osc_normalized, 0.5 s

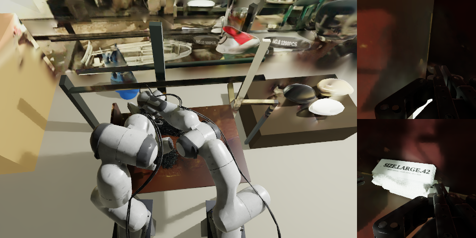R 483 360 71, -52 70 -49, 85 47 -23, 2. L 302 335 53, -7 83 -55, -13 54 83, 7. Camera -111 11 1247, 51 0 -86, 1 -100 1

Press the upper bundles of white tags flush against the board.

[-0.011, 0.013, -0.003, 0.000, 0.001, 0.000, 0.96, 0.014, 0.059, -0.008, -0.002, -0.009, -0.004, 0.84]
